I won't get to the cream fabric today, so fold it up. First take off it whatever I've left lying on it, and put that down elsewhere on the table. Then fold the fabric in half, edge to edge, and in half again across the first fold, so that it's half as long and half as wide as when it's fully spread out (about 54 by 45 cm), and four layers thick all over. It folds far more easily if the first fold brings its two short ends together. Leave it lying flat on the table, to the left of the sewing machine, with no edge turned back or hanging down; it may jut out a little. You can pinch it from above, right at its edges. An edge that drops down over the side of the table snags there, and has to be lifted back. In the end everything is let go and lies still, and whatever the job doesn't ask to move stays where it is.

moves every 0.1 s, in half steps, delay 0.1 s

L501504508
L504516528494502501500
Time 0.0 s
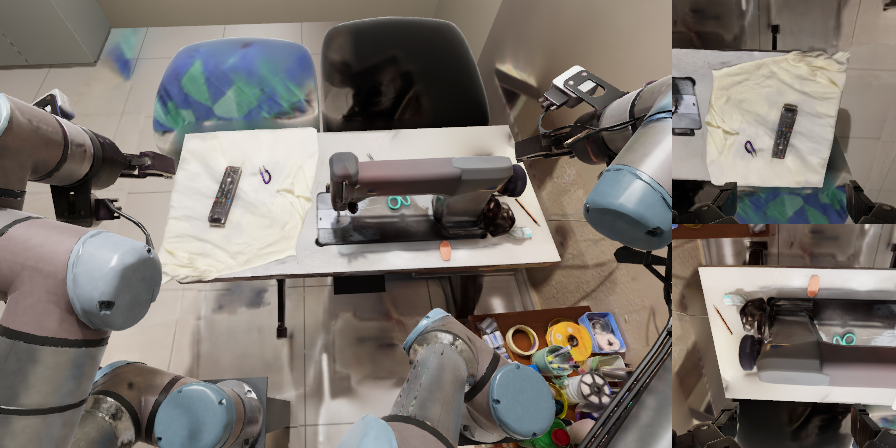C562 R587618351499587549400502494088 L417619339497588547400501492088

L509534559490504503500
L514562595482506505500
L518590631477510506500
L518626661471512506500
L515664682464514505500
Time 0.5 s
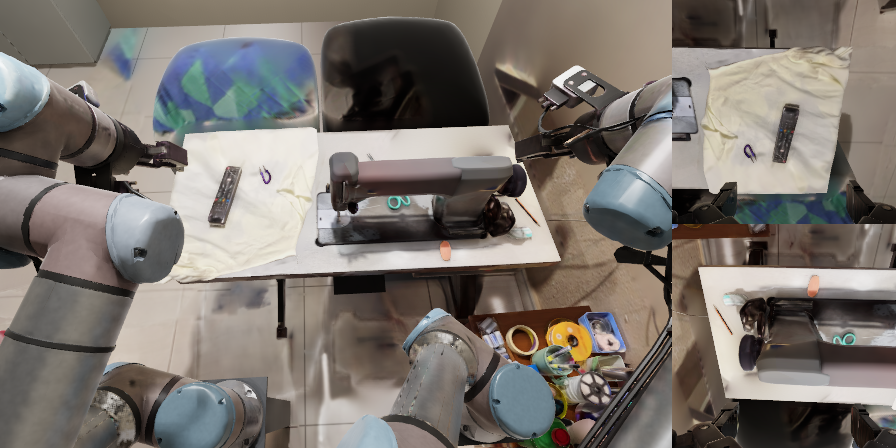C562 R587618351499587549400502494088 L419625350496591542400499494088

L510638644470510504500
L504668649468512503500
L498698648466512501500
L497664618474510500500
L492698621472510500500
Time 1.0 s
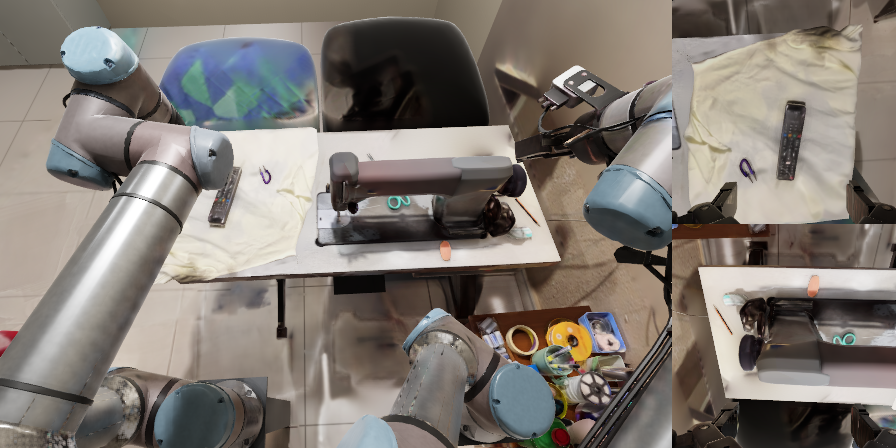C562 R587618351499587549400502494088 L420649373496597526400496501088

L485722614469512499500
L487682587476510500500
L482704582473510498500
L480710570473510496500
L477716560475508496500
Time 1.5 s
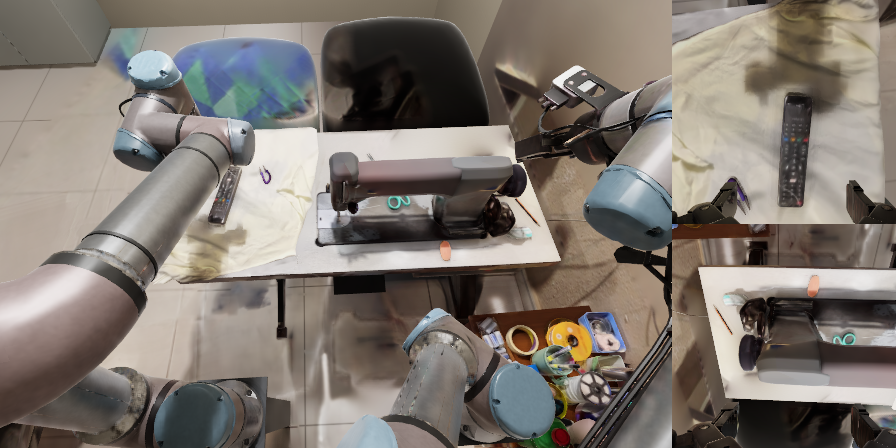C562 R587618351499587549400502494088 L419675388497599513400496506088

L479700548477508495500
L483658533483506496500
L487608520488504498500
L492564511494502499500
L495534507
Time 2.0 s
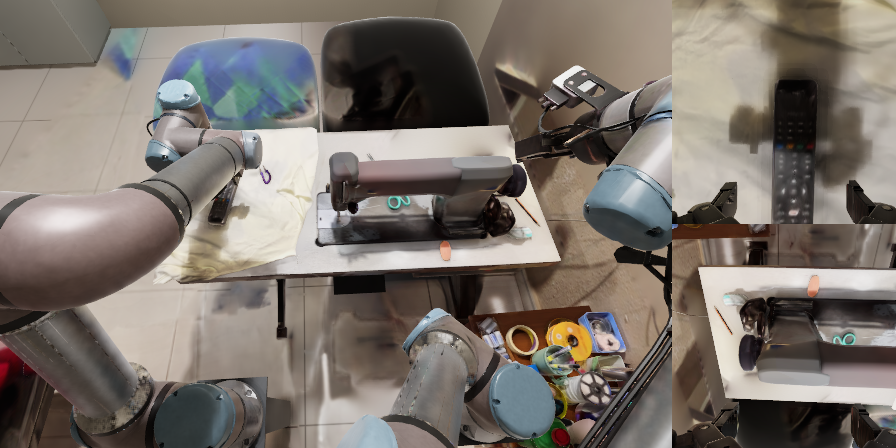C562 R587618351499587549400502494088 L416704395500600501401499511088

L499516504
L498508502
hold
hold
hold
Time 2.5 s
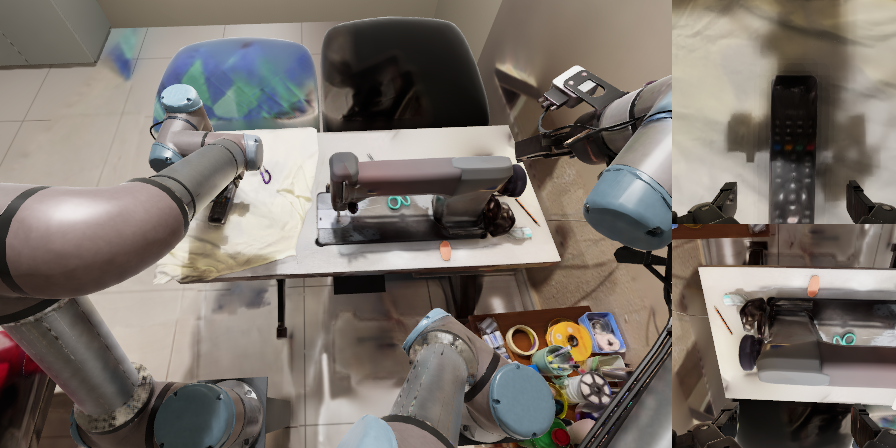C562 R587618351499587549400502494088 L415708396500600500401500511088

hold
hold
L499506494500500500479
L496516488500498500479
L495522482500498500479
L495528479498496500490
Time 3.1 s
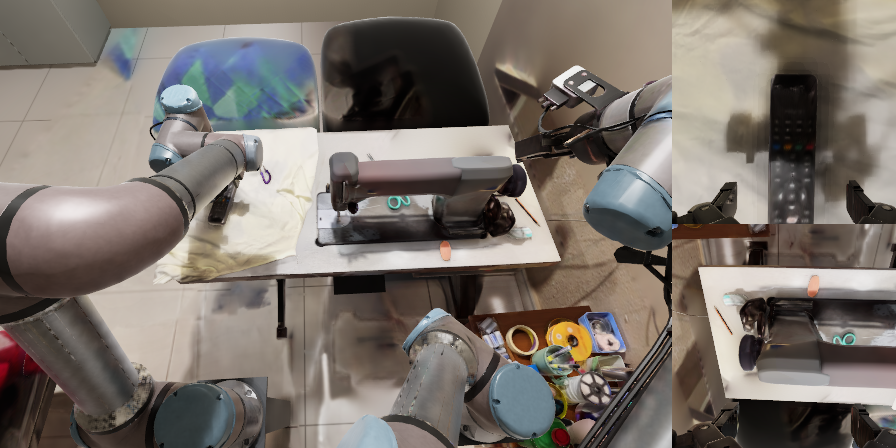C562 R587618351499587549400502494088 L415708396500600501401500511084

L495522482498496500486
L498524486
L499524492
L499526494
L499526496
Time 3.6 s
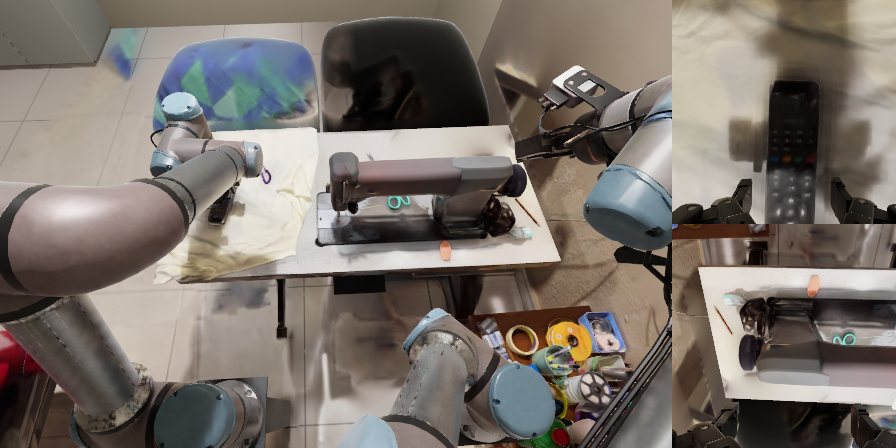C562 R587618351499587549400502494088 L415712394500600500400500509066

L499524496
L499524496
L499522496
L500520498
L500518498
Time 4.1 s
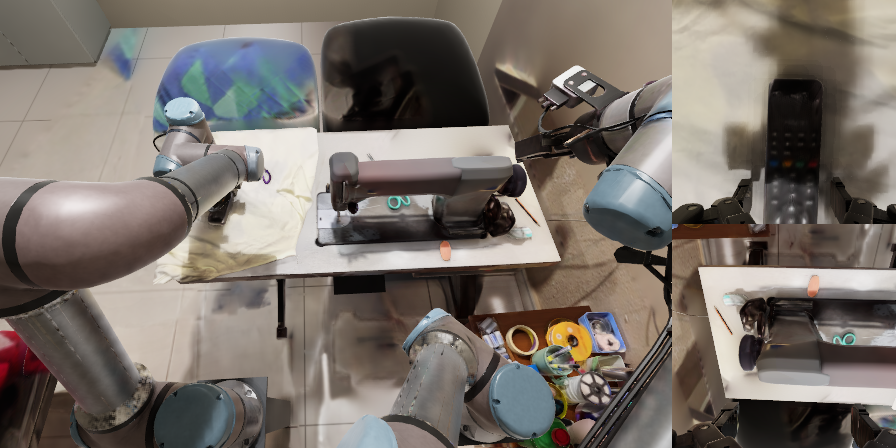C562 R587618351499587549400502494088 L415715394500600500400500509066

L500516498
L499514496
L499514496
L499512496
L499512496
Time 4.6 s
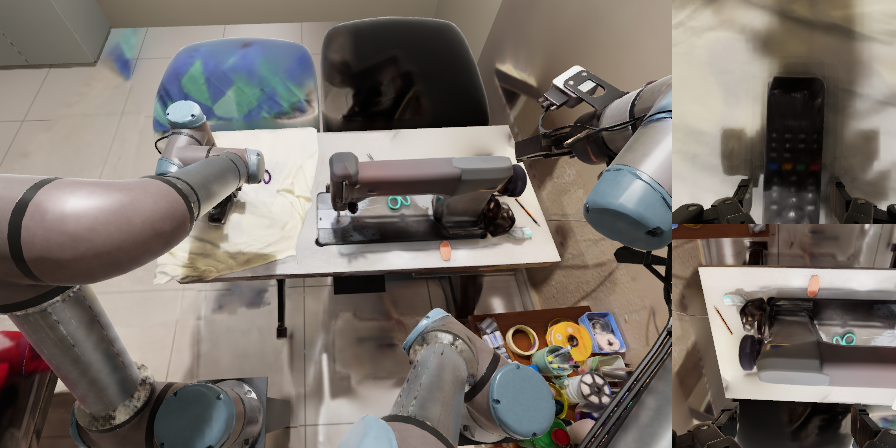C562 R587618351499587549400502494088 L415717394500600500400500509066

L500512498
L500510498
L500510498
L499510496
L499510496
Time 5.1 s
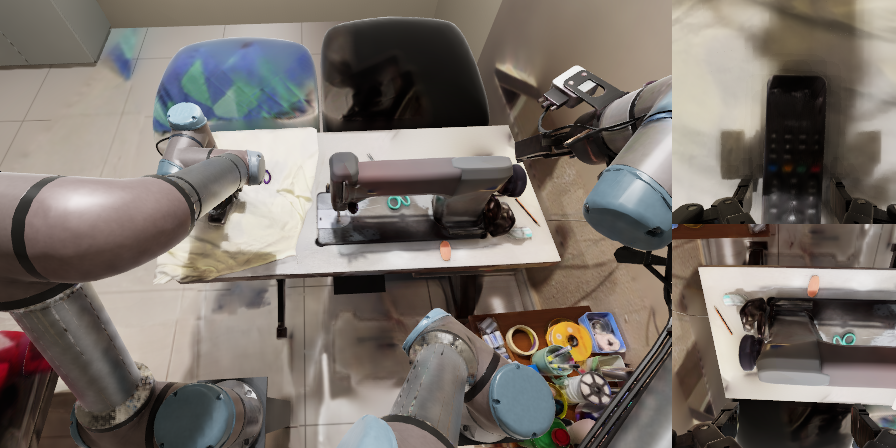C562 R587618351499587549400502494088 L415718394500600500400500509066

L499510496
L499510496
L500510498
L500510498
L500508498500500500460
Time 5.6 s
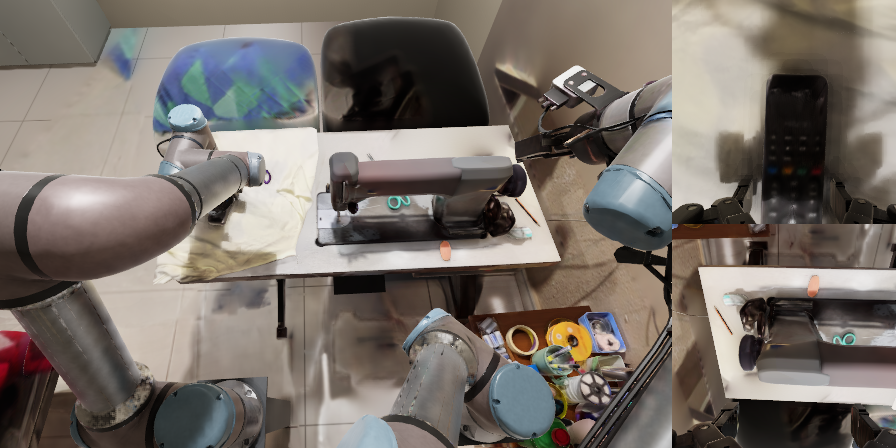C562 R587618351499587549400502494088 L414720394500600500400500509066

L499506496500500500460
L499504496500500500460
L499502496
L501502496500500500460
L502502498500500500460
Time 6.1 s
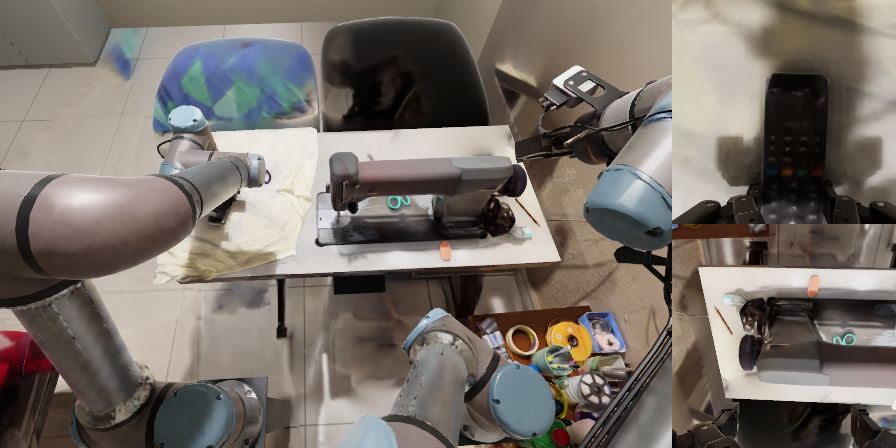C562 R587618351499587549400502494088 L414720394500600500400500509049

L502502498500500500460
L502500498500500500460
L500500498
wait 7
L512474486500504500490
L523448476502508500490
L530444469504512499490
L533448467506514501490
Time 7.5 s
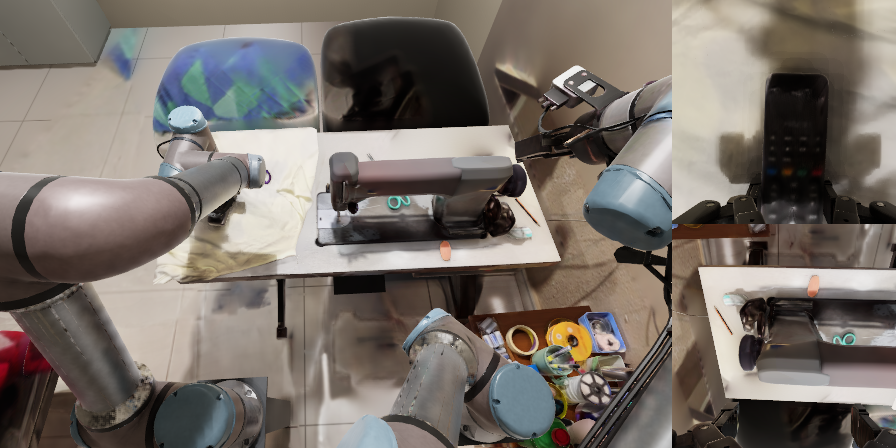C562 R587618351499587549400502494088 L415718392500600501401500510049

L533460465504514501490
L533470465504514501490
L533474467504512501490
L533476467504512501490
L533478467504512501490
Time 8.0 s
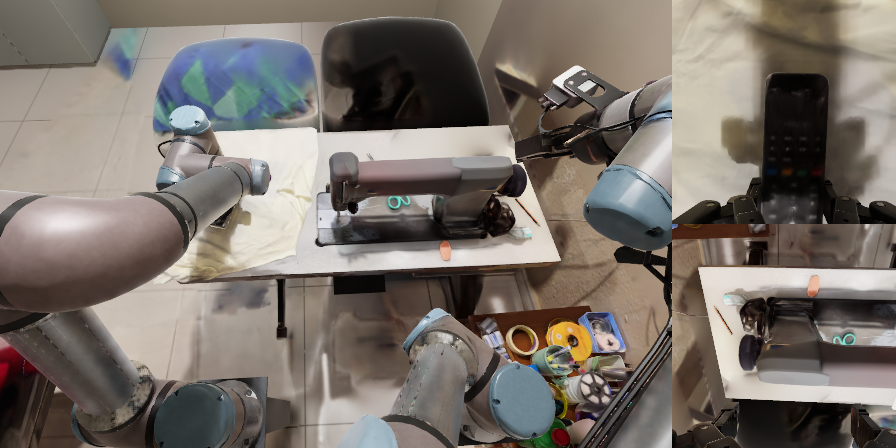C562 R587618351499587549400502494088 L420713387500600503401499517049

L528482472504510499490
L526482472504512499490
L528482472504512499490
L530480471504512501490
L532480469504512501490
